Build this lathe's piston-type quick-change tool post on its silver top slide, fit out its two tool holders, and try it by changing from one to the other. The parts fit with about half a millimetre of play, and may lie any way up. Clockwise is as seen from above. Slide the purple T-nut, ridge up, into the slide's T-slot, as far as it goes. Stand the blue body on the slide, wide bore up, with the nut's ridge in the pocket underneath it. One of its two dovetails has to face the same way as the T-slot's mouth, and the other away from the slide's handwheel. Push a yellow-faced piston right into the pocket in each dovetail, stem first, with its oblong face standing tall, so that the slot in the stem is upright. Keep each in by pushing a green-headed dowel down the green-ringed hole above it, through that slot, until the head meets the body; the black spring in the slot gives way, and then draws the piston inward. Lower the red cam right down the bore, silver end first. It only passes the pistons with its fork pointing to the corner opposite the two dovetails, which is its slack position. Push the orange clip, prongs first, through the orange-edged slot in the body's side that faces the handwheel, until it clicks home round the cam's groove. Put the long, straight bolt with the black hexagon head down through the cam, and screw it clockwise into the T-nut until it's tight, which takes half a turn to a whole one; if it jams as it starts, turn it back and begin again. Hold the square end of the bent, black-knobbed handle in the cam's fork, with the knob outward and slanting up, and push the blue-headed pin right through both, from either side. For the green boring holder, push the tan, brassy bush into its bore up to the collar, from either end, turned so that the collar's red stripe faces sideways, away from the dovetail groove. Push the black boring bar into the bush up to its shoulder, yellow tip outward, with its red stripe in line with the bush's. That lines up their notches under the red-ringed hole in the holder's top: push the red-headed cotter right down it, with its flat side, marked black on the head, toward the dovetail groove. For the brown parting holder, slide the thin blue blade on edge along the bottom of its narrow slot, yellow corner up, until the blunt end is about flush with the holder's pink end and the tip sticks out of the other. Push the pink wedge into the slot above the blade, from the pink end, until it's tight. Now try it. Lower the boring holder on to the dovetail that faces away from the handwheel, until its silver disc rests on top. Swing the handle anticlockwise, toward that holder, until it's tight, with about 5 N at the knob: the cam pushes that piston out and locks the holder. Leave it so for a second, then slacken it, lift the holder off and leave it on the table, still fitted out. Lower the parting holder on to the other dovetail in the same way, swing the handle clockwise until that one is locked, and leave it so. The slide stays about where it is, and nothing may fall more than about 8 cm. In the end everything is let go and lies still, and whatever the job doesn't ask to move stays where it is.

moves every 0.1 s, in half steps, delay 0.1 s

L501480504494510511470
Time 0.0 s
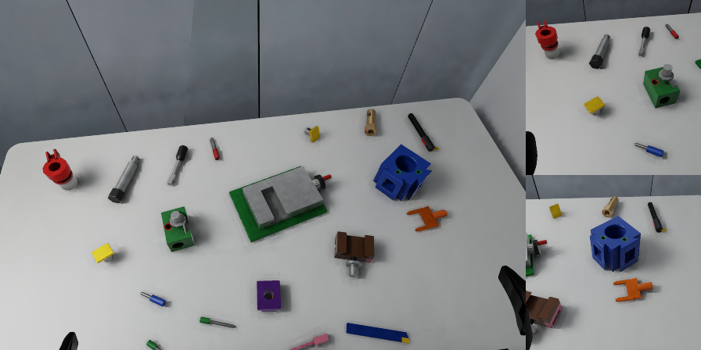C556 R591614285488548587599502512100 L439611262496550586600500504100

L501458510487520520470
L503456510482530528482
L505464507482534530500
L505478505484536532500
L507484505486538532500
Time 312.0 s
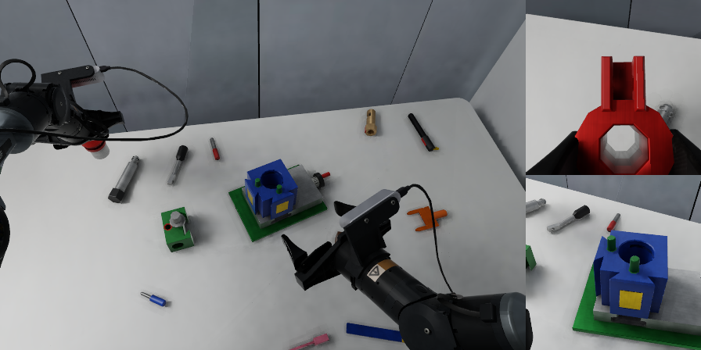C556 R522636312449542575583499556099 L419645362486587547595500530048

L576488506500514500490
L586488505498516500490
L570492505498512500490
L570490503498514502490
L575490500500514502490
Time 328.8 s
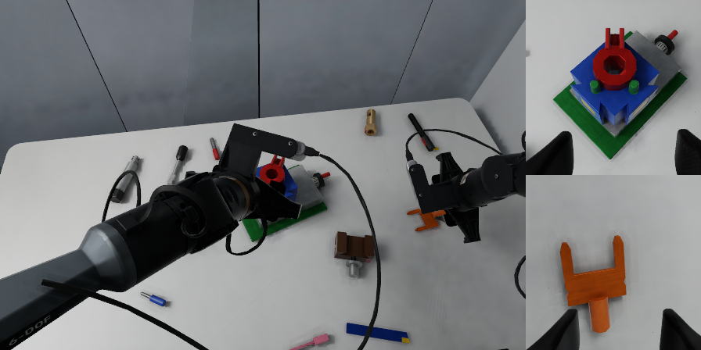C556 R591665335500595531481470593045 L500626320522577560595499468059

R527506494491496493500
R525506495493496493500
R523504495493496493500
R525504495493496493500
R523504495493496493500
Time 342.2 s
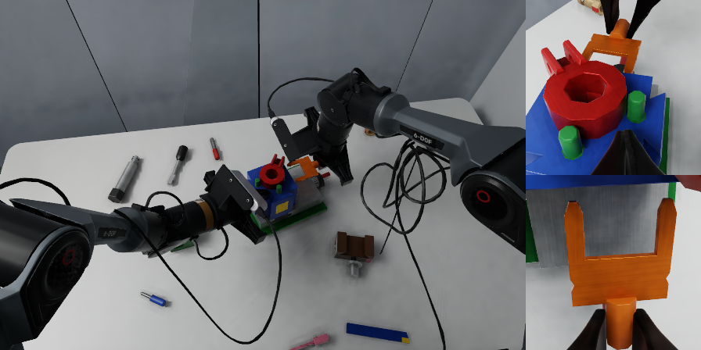C556 R533658356500598519462482591015 L505654334572543555561500421000

L497512496
L497514496
L497512496
L497512496
L497514496
L497514496
R498500500498498500490 L497512496
R498500498498496498490 L497512496
R496500497 L497514496
R496498499500494500490 L497514496
R494496501 L497512496
R494496501 L497512496
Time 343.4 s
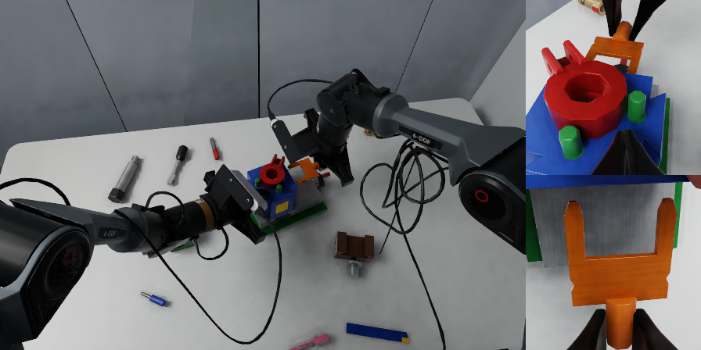C556 R534659355501598518460484590015 L505654334572543555561500421000

R494496501 L497514496
R494496501 L497514496
R496496501 L497512496
R496498501 L497512496
R496498499 L497512496
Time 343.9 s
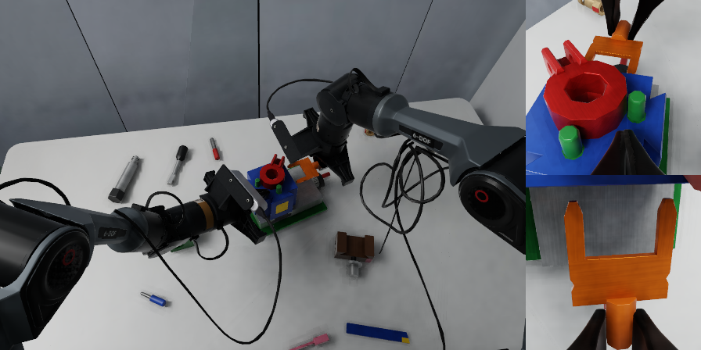C556 R533658355501598519459483590015 L505654334572543555561500421000

L497514496
L497514496
L497512496
L497512496
L497512496
L497514496
R498500500 L497514496
R496500497 L497512496
R494500497 L497512496
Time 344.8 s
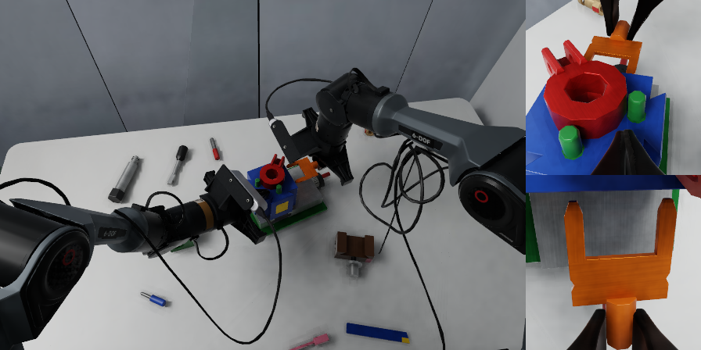C556 R533658355500598519459483590015 L505654334572543555561500421000

R492500497 L497514496
R492500497 L497514496
R495502495 L497512496
R495502495496502497490 L497512496
R493502495495502495490 L497514496
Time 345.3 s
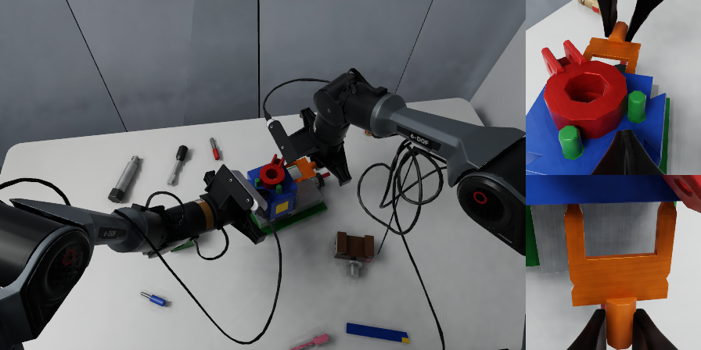C556 R532658355500598519458483589015 L505654334572543555561500421000

R489502492500502500490 L497512496
R489502492508502503490 L497512496
R495502495502502500490 L497512496
R500500500494502497490 L497512496
R500500498500500500490 L497512496
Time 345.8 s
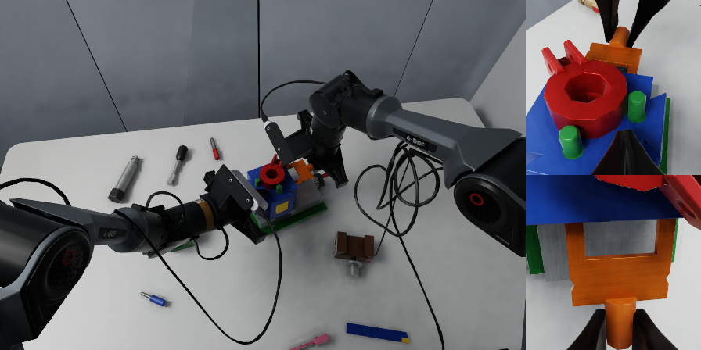C556 R530658354501598518459484590015 L505654334571543555561499421000

R498500500508500503490 L497512496
R500502500506500503490 L496512497
R500500500500500500490 L496512497
L496512497
L496512497
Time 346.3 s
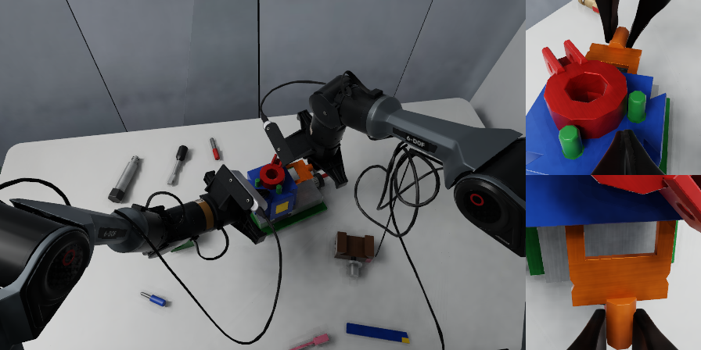C556 R530658354500598518459484590015 L505654334571543555562499421000

L497512496
L496512497
L496512497
L496512497
L497512496
L496510497
L496512497
L496512497
L496512497
L496512497
L496512497
R496500497 L496512497
R491500495 L496510497
R481500489 L496510497
R474500486 L496512497
R468500484 L496512497
R466500483 L496510497
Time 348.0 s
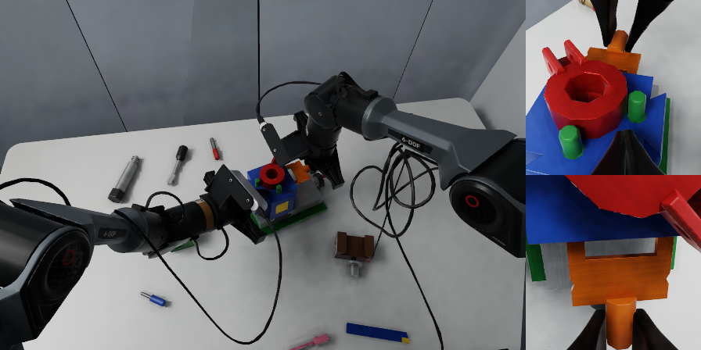C556 R528658353501598518459484590015 L504654334571543555562499421000

R466500481 L496510497
R468500484 L496512497
R476500487 L496512497
R481500489 L496512497
R485500492 L497512496
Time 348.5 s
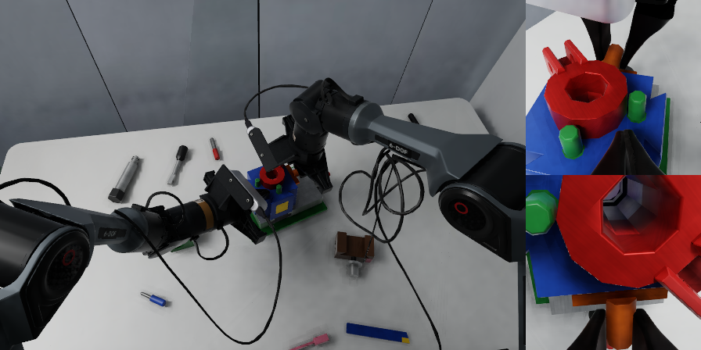C556 R523658351501598518459484590015 L504654334571543555562499421000

R487500492 L496512497
R487500492 L496512497
R487500492 L496510497
R483500492499502504490 L497512496
R483500492 L496512497
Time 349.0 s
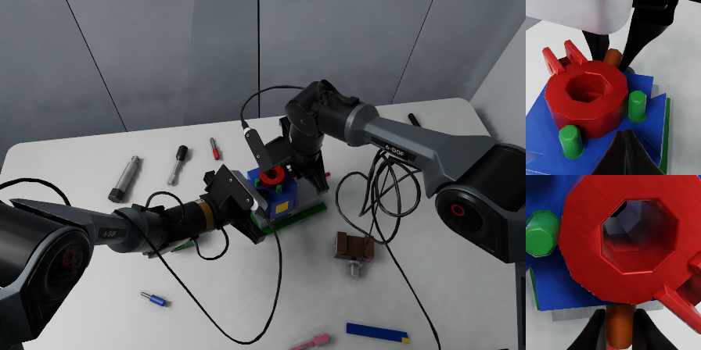C556 R521658350501598518459484590015 L504654334571543555562499421000

R481498493499502506490 L496512497
R483498494499500506490 L496512497
R483498494499500506490 L496512497
R485498494499500506490 L497512496
R485498494499500506490 L496510497
R485498494499500506490 L496512497
R485498494 L496512497
R485498494 L497512496
R485498494 L496510497
R486498496 L496512497
R486500496 L496512497
R486498496 L497512496
R486498496 L496512497
R488500496 L496512497
R488498496 L496510497
R488500496 L496510497
R488498496 L497512496
R488498496 L496512497
R488498496 L496512497
R488498496 L496510497
R488500496 L497510496
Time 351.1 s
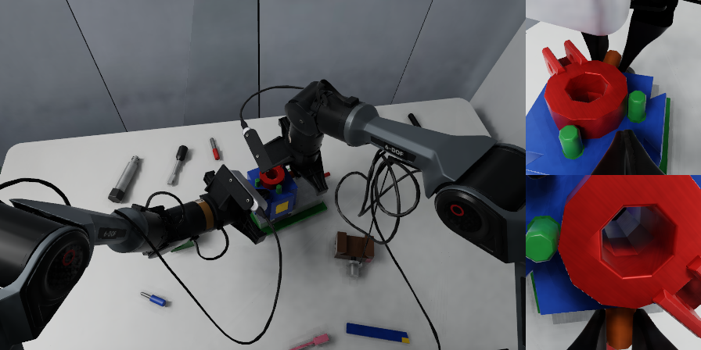C556 R521658350500599517459484590015 L504654334571543555562499421000

R488500496 L496512497
R496500499500500500490 L500504498500500500500
R506500503 L504494501502500498500
R504500503500500500514 L502488500
R504500503500500498512 L502480500
R511500506500500498509 L502466500
R529502510 L504454501
R533502512 L506450501
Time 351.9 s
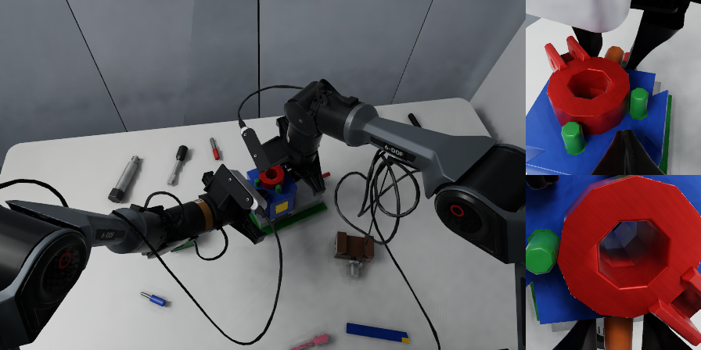C556 R520658349498599517460484590026 L503654334570545556563499422000

R538502515 L510452503507504495500
R544502518501502494500 L513454506509504493500
R550502521501502492500 L517454506511506491500
R554500521501502492500 L517454508511506489500
R558502522501500490500 L517454508511506489500
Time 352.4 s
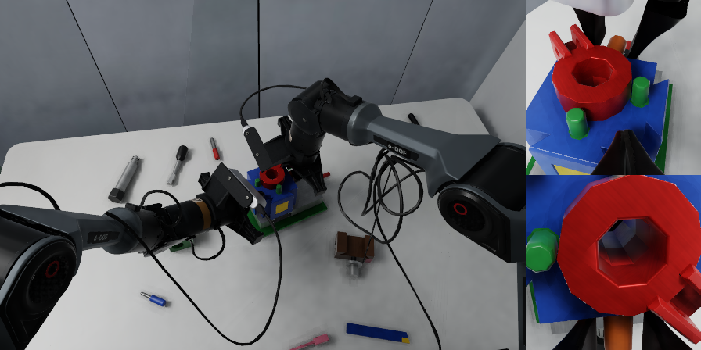C556 R520658349496599516460483590026 L502654333568549555564498423000

R561502524501500490500 L517454508511506489500
R563502525502502488500 L517456508511504489500
R560502522502502488500 L515458510511504489500
R552502519502502488500 L513462510509502491500
R548504516502500488500 L511470510507502493500
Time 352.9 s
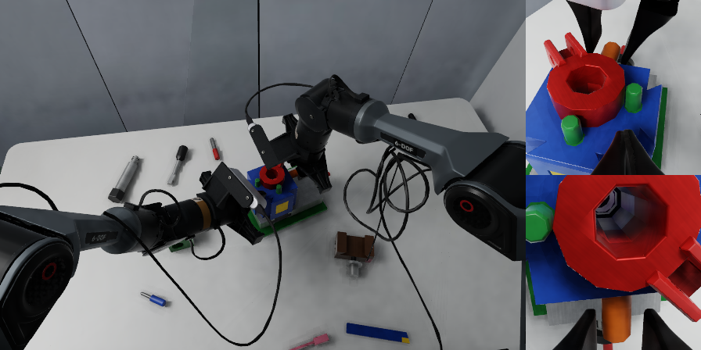C556 R522658351495599516460483590026 L503652333569547554562499422000

R548504516502500488500 L505482505505500495500
R548504516502502488500 L502494502
R548502516500502488500
R543502514500502488500
R531502508499500490500
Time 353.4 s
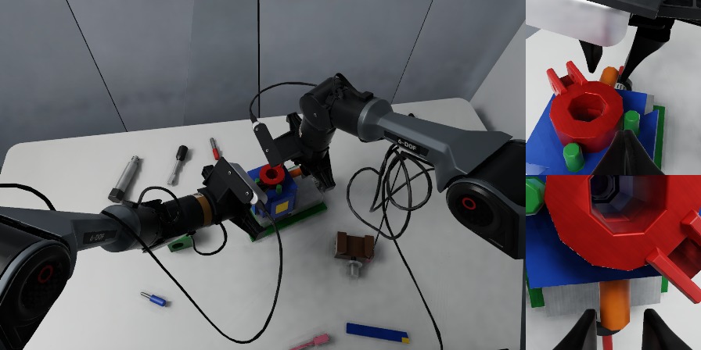C556 R524658352496598517461483590026 L504649334571543555561499421000

R518500502501498494500
R508500499
hold
hold
hold
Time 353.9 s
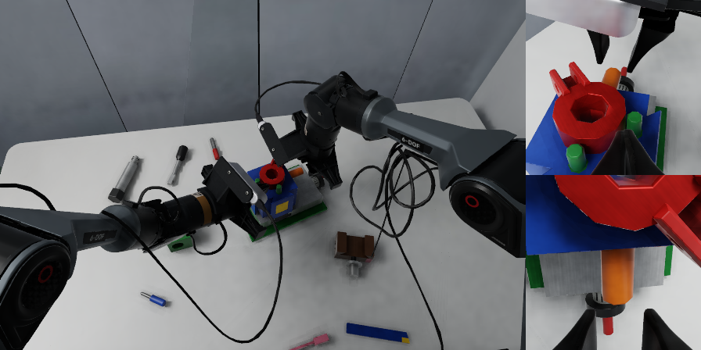C556 R527658353499598517459484590026 L504649334571543555562499421000

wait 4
R501482490495506507500 L477492519501492506540
R504464482492512515500 L455484538505482511540
R505454476489516521500 L439478550506474513540
R501456474486518526500 L426476559508470515528
R500462472484518528500 L421480560508470517514
R497468473484516526500 L420484556508472517500
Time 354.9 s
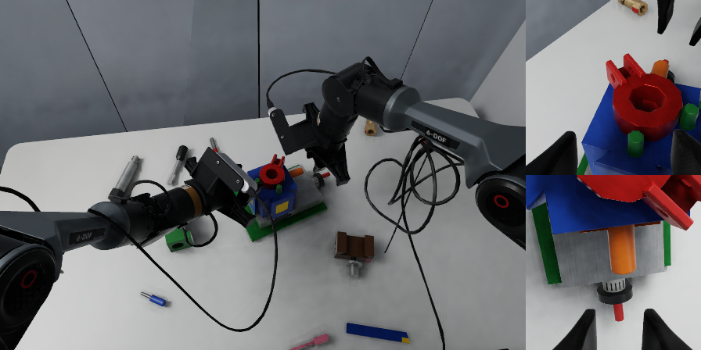C556 R529651350490599514469484594026 L495647340561547564571505430056

R497470475486516526500 L419490550506472517500
R497468475488516527500 L415494547504472517500
R497468477488518527500 L414496543502472516500
R494466481488518527500 L410498539500472518500
R494464483490518527500 L409502534498472518500
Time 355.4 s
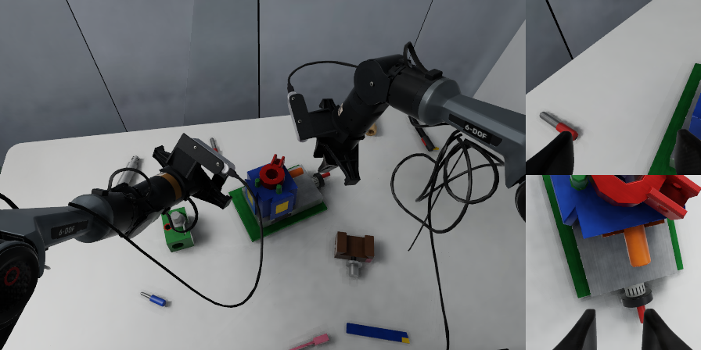C556 R531644346476597508482488598026 L479648349542551575581515444058

R494464485490518527500 L407502530496472518500
R494462487492518529500 L406506524494472517500
R493460489492520529500 L407508518492474517500
R493460491494520529500 L407510514490474517500
R493458495494520529500 L406512508488476515500
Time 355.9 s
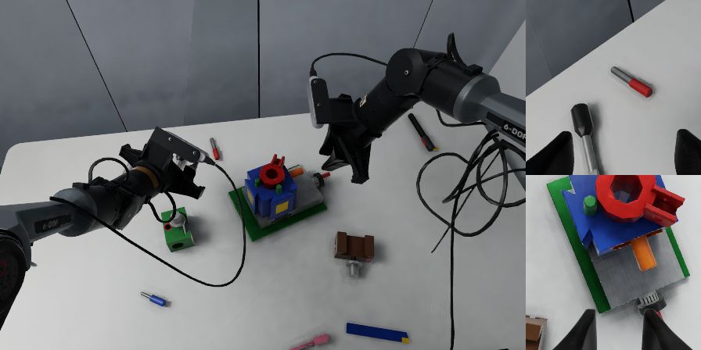C556 R531637342461592505496492600026 L461651353521559578588523459058

R492458497496520530500 L407514502486476514500
R494458497496520530500 L407516498484476512500
R494464497496520530500 L411518490480478512500
R496470499496520530500 L412520482477478509500
R498474502496520530500 L414524479477478507500
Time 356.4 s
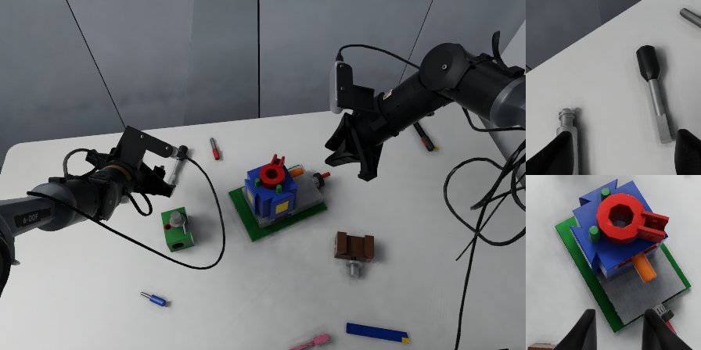C556 R532630340446584508510497599026 L442655351503569573591527470058

R496482503499516522500 L419524471473480503500
R493486507500510514500 L426524468472482498500
R493492509501506506500 L434524465472484496500
R493494509 L446522467475488491500
R493494509 L460520468478494487500
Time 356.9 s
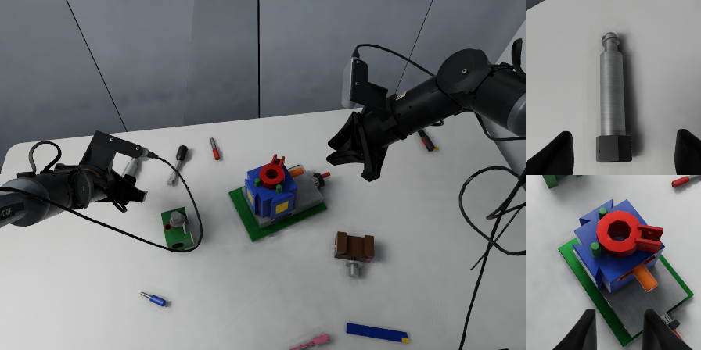C556 R532628339439579510516500599026 L427660345493580559595524479058

R495494509 L471518474482496485500
R495494507 L481516479484496486500
R495496505 L488512486487498488500
R496496503 L493512495492500487500
R498498502 L498514502494502485500
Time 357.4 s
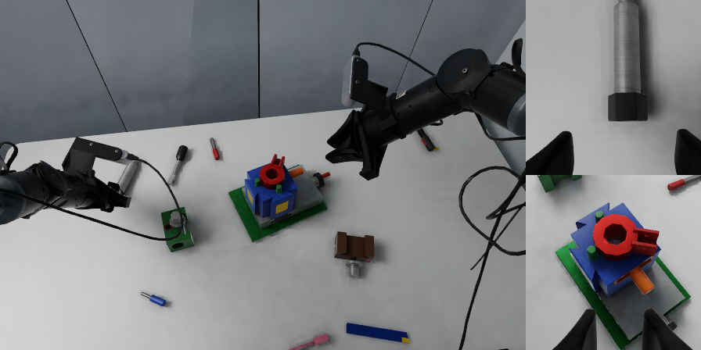C556 R532627340439578511518499598026 L422663340498587550597514481058

L499516504494502483500
L501516504494502483500
L503516504494502481500
L503512504494502485500
L503506504495502489500
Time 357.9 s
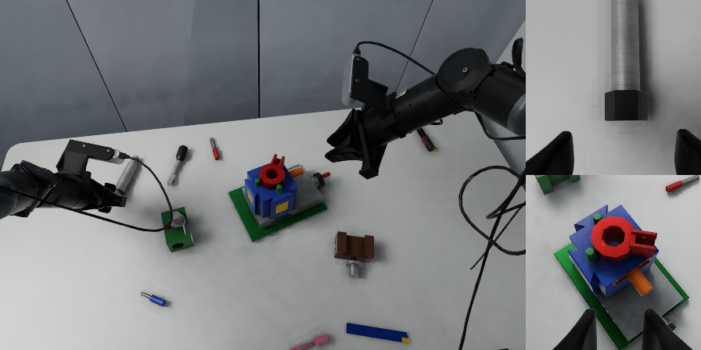C556 R532627340438578512518499598026 L421667341506588547598504480058

L504502503497502494500
L504500501
hold
L504498501
L504498503
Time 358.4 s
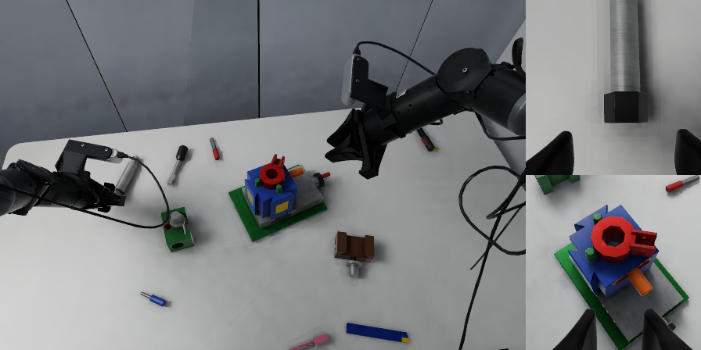C556 R532627340438578512518499598026 L421667341508588546598501480058

hold
hold
hold
hold
hold
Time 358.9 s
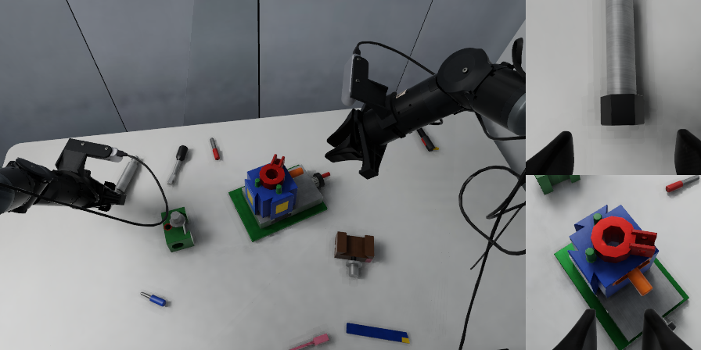C556 R532627340438578512518499598026 L421667341510588546598500479058

L503518508500498500494
L504534515500498500494
L508540519
L505534521503498504500
L505524523503500504493
L505518521503500504493
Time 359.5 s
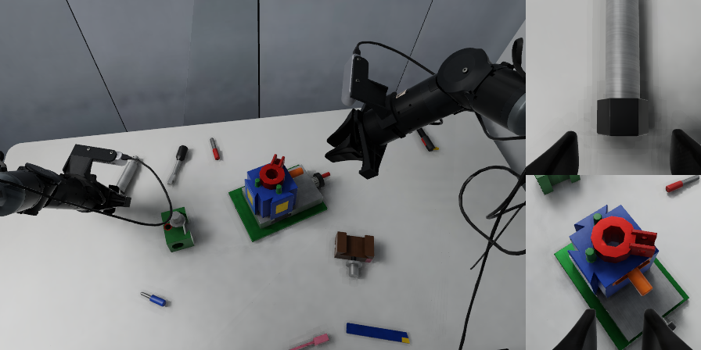C556 R532627340438578512518499598026 L422674343510589544598498482051

L504516519
L504512515
L504512515
L504512515
L504508513
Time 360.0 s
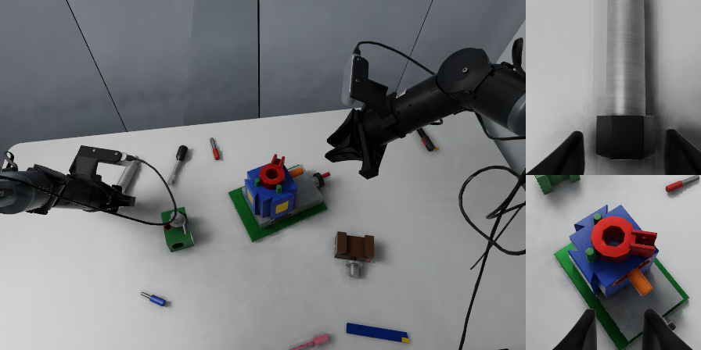C556 R531627340438578512518499598026 L422677345510589545598498482046

L505506511
L505504511
L503502508
L503500506
L503498506504502503460
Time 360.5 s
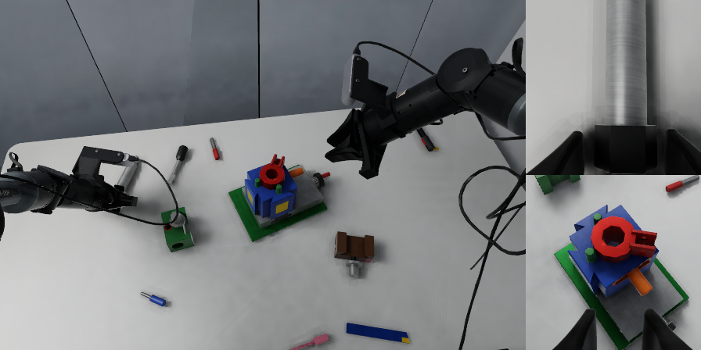C556 R531627340438578512518499598026 L422679346510589545598498482046

L503498506504502503460
L501498504503502504469
L502498502501502504470
L502498502500500502469
hold
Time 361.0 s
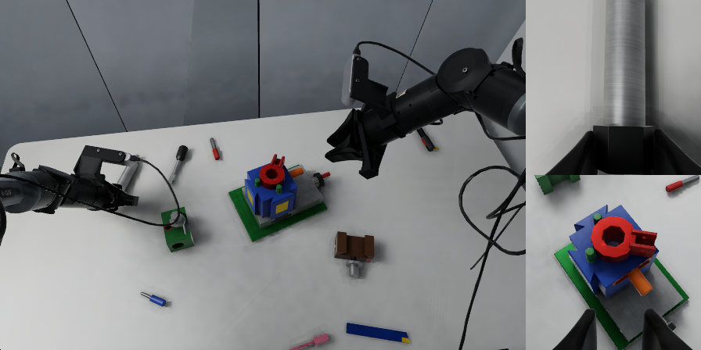C556 R531627340438578512518499598026 L422679347509588546598499481032

hold
hold
hold
L500490500
L500482500
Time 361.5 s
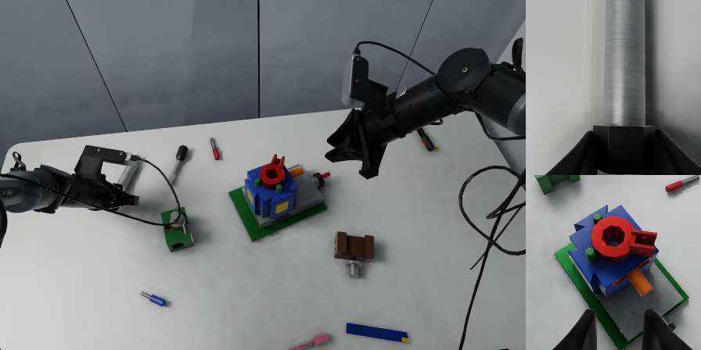C556 R531627340438578512518499598026 L423679347509589546598499482032

L500460500
L502440500
L502448502
L502468502
L502484502
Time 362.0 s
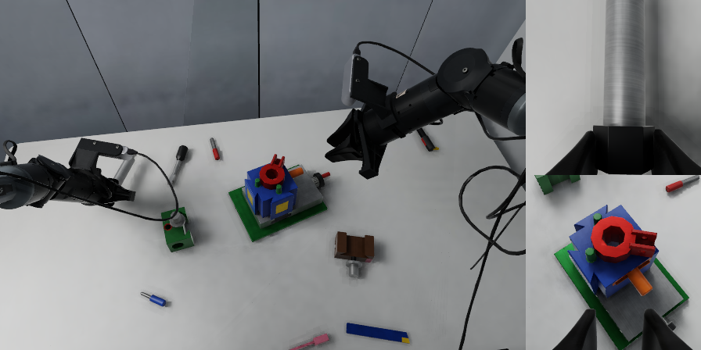C556 R531627340438578512518499598026 L422673346508589545598500481032

L499488504
L499488504
L501488504
L499490504
L499492504
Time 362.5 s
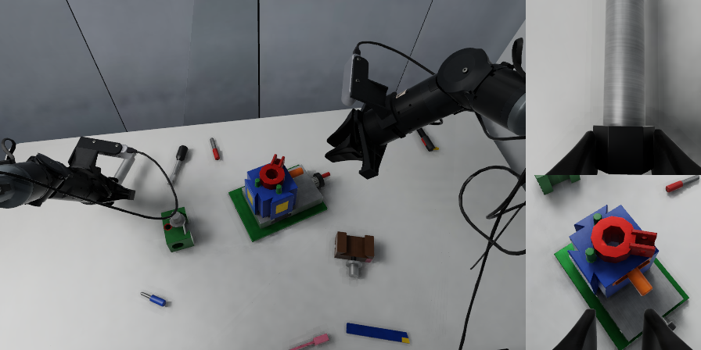C556 R531627340438578512518499598026 L423672346509589545598500481032

L500496502
hold
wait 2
R504486482502504512500 L518476500501514504490
R509472463505510523500 L538454501503528508490
R509468463507510523500 L538452503503528508490
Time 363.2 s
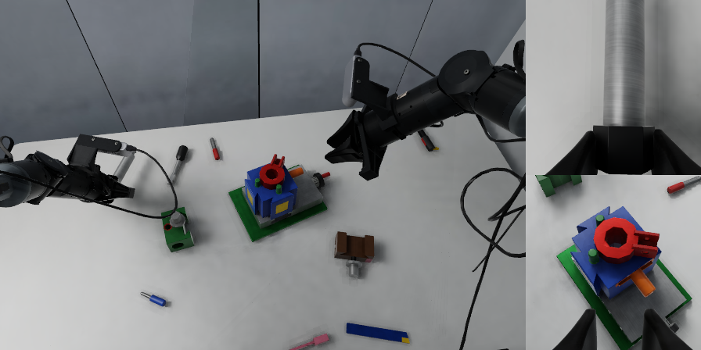C556 R532627338436576512519501598026 L423669347509589546598501479032

R515462462510514528500 L548450500501534510490
R522462456512518530500 L553450497500538512490
R531466452512524532500 L557446495500544516490
R533468452514528532500 L559444496500546518490
R538476455514532528500 L558448491499548522490
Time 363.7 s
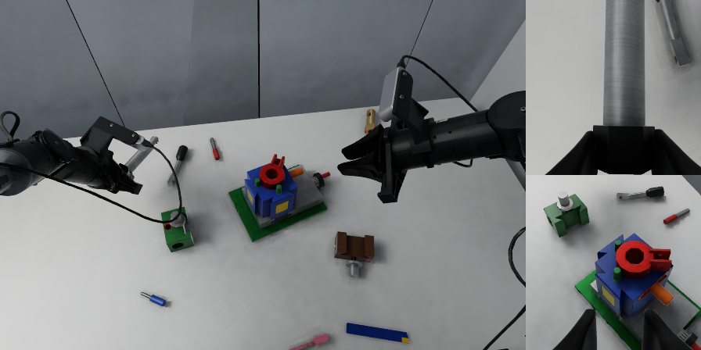C556 R535620329425561524531501595026 L433658347514589544589508455032

R542484457515534526500 L556452489501548522490
R548496460515536524500 L552456489501548524490
R552506460513538522500 L550458488501546524490
R536506474510526513500 L548460488501546524490
R520502488505512505500 L546462488501546524490
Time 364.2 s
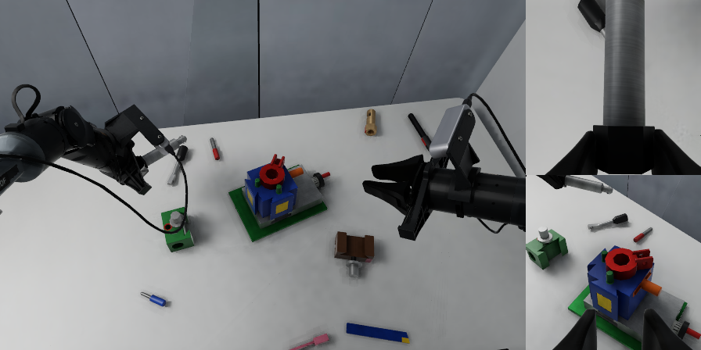C556 R544618320424545548554501584026 L443648345514591539568520430032

R508498497 L544464490503546527490
R504498499 L542464489502544529490
R503498496 L540466489502544529490
R501498496 L538466489502544529490
L536466491502544529490
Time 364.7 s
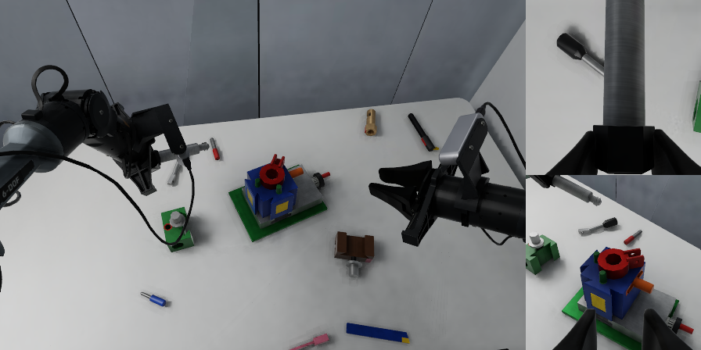C556 R545618319425543551557501582026 L451640344510592537540530413032

L536468491504542531490
L535470493504542531490
L535470493506542531490
L533470496506542533490
L533472496506540533490
